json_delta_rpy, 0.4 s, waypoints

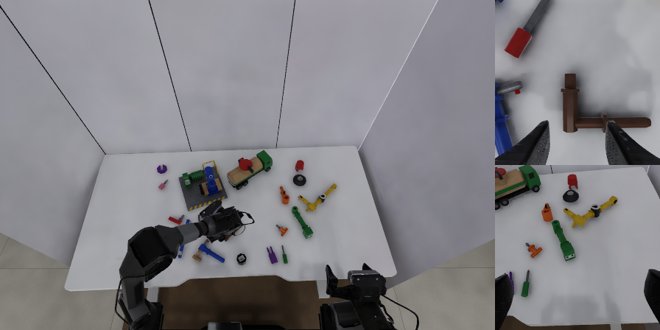R 99 -300 247, 85 9 -52, 7 -100 -5, 100. L 276 69 76, 21 16 -96, 69 -73 3, 42. Camera -105 -28 1071, 56 1 -83, 2 -100 -1

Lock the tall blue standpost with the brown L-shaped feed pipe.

{"right": {"position": {"x": 0.1, "y": 0.0, "z": 0.1}}, "left": {"position": {"x": -4.3, "y": 2.3, "z": -7.1}, "rotation": {"roll": 0.4, "pitch": 1.3, "yaw": 0.0}, "grip": 0.43}}
